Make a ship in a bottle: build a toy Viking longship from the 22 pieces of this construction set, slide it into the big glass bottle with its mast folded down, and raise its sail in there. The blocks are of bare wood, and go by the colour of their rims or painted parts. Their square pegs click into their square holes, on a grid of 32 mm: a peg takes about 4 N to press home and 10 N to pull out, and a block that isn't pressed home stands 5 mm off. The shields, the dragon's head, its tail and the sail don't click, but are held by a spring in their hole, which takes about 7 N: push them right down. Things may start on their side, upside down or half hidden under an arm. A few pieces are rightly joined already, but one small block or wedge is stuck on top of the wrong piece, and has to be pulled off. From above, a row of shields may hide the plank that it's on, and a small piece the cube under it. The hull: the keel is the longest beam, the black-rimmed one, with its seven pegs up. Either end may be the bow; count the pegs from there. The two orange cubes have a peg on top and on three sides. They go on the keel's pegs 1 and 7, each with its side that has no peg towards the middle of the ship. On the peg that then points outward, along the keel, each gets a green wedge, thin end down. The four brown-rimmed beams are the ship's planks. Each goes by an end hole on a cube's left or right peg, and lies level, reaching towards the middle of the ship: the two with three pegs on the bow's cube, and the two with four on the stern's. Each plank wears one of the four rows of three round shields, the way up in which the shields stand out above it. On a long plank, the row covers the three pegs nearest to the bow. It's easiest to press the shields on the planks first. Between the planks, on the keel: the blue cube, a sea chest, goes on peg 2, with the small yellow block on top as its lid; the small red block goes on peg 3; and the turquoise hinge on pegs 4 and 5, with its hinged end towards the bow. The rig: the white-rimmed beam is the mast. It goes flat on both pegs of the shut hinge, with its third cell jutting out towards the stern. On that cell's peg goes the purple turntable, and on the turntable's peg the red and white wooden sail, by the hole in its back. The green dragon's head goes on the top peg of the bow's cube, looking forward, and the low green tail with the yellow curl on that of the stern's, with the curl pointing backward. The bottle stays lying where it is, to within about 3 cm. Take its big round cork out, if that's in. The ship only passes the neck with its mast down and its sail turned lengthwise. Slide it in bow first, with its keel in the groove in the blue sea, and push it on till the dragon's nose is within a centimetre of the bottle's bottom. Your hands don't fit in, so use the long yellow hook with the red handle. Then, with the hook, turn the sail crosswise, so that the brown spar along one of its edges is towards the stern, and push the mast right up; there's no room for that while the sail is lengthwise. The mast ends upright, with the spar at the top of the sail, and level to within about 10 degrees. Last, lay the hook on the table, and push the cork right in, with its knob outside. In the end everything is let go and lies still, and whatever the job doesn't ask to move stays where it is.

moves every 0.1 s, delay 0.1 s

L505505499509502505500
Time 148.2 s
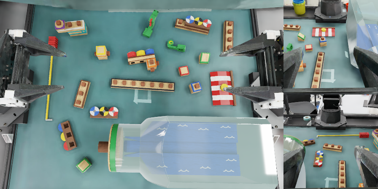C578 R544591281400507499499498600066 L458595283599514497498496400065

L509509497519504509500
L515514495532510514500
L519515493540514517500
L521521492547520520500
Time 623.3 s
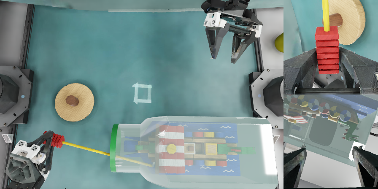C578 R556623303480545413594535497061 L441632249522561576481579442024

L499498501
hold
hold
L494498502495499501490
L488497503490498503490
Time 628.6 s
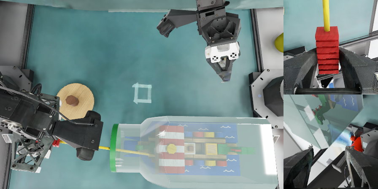C578 R546603283532568434521563575040 L444619248473593476492473404024

R487496463510460525494
R487497461509460525495
R486497460508460526500
R486496458507459526500
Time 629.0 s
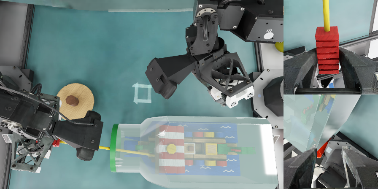C578 R542602269538584460465553577032 L444619248473593476492473404024

R487495457506458526500
R487496456506457526500
R487498455506456526500
R487502459506459526500
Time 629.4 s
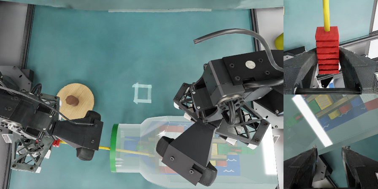C578 R539603253527595484418531548031 L444619248473593476492473404024

R487506464506463525500
R489512475505473519500
R492516483504480514500
R495511493502489509500
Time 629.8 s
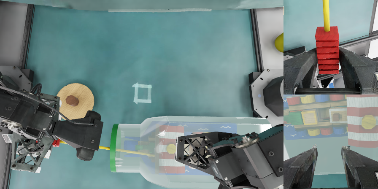C578 R536608241507600498401507510031 L444619248473593476492473404024

R497503497500495505500
R499497500500499503500
R499496501
R499496500
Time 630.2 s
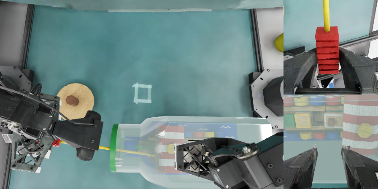C578 R536610240503600499400503504031 L444619248473593476492473404024

R499496499
R499497499
R499498499
hold
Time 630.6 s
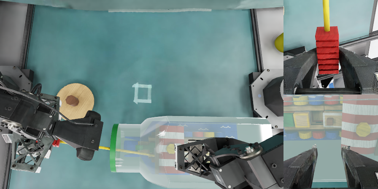C578 R535610240501600499400502503031 L444619248473593476492473404024

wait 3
R500499500
R501503500
R501505501500500499500
R501508501501500498500
R502511502502500497500
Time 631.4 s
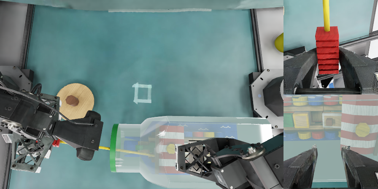C578 R535610240501600499400501503031 L444619248473593476492473404023

R503513502502500496500
R503515502502500496500
R503516502502500495500
R502517502502500495500
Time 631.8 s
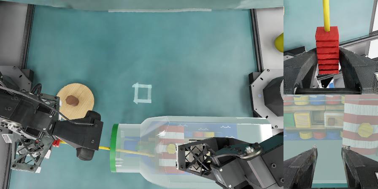C578 R536611240502600500400502503031 L444619248473593476492473404023

R502518502502500495500
R503522502502500495500
R503525502502500495500
R503526502502500495500
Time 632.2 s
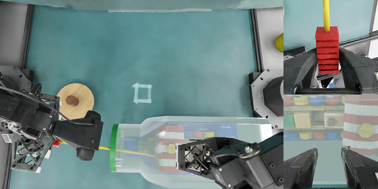C578 R536611240501600500400501503030 L444619248473593476492473404023

R503527502503500494500
R504528502503500493500
R503528503503500493500
R503528502503500493500
R503527502503500493500
R503527502503500493500
R503527502503500493500
R503527502503500493500
R503526502503500493500
R503526502503500493500
R503526502503500493500
R503526503503500493500
R504526502503500493500
R503525502503500493500
R503525502503500493500
R504525502503500493500 L501499500500500501490
R504525502503500493500 L501497500501500502490
R503525502503500493500 L503496500501500504490
